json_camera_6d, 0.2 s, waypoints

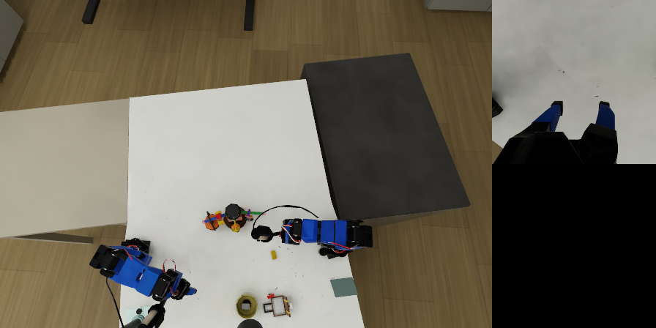R 122 226 818, -7 33 94, -2 -94 33, 20. L -175 336 734, 5 35 94, 86 47 -22, 45. Camera 894, -1 -33 -94
{"right": {"position": [0.122, 0.226, 0.818], "rotation": [-0.997, -0.001, -0.072, -0.022, -0.945, 0.327], "gripper": 0.020}, "left": {"position": [-0.175, 0.336, 0.734], "rotation": [0.511, -0.814, 0.277, 0.859, 0.465, -0.215], "gripper": 0.045}}

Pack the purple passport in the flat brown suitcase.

{"right": {"position": [0.121, 0.225, 0.817], "rotation": [-0.997, -0.004, -0.080, -0.022, -0.945, 0.325], "gripper": 0.010}, "left": {"position": [-0.175, 0.336, 0.734], "rotation": [0.509, -0.815, 0.277, 0.860, 0.464, -0.215], "gripper": 0.046}}
